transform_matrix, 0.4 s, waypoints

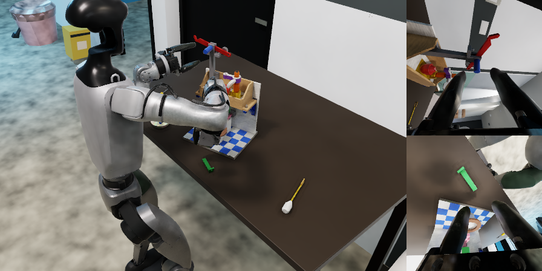R 237 -102 85, 0 27 -96, -83 54 15, 40. L 303 48 306, 97 -16 16, -12 25 96, 43. Camera -293 -829 783, 47 65 -60, 81 -58 0
right matrix: -0.557 -0.831 -0.002 0.237 -0.799 0.535 0.273 -0.102 -0.226 0.153 -0.962 0.085; gripper: 0.040
left matrix: 0.197 -0.119 0.973 0.303 0.955 0.248 -0.163 0.048 -0.222 0.961 0.163 0.306; gripper: 0.043

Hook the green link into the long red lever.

right matrix: -0.182 -0.983 -0.005 0.230 -0.983 0.182 -0.024 -0.132 0.024 0.000 -1.000 0.059
left matrix: 0.197 -0.119 0.973 0.303 0.955 0.247 -0.163 0.048 -0.221 0.962 0.163 0.306; gripper: 0.044
